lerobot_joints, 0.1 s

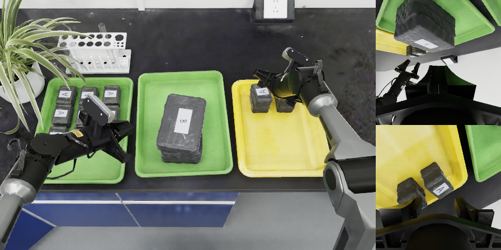R joints 8 119 -94 3 42 33, 513 -225 128, 49 9 -87, 38 87 31, 61. L joints -2 77 -47 -61 38 84, 333 165 216, 58 -57 -59, 70 71 1, 0. Camera -25 6 896, 48 1 -88, 2 -100 -1
{"right_j1.pos": 7.8, "right_j2.pos": 118.6, "right_j3.pos": -94.3, "right_j4.pos": 3.0, "right_j5.pos": 42.4, "right_j6.pos": 33.3, "right_grip.pos": 71, "left_j1.pos": -2.3, "left_j2.pos": 76.7, "left_j3.pos": -47.2, "left_j4.pos": -61.4, "left_j5.pos": 38.5, "left_j6.pos": 83.5, "left_grip.pos": 0}

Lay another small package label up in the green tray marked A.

{"right_j1.pos": 5.0, "right_j2.pos": 119.3, "right_j3.pos": -93.5, "right_j4.pos": -1.0, "right_j5.pos": 38.1, "right_j6.pos": 22.5, "right_grip.pos": 72, "left_j1.pos": -2.2, "left_j2.pos": 75.8, "left_j3.pos": -45.8, "left_j4.pos": -61.9, "left_j5.pos": 34.5, "left_j6.pos": 80.9, "left_grip.pos": 0}
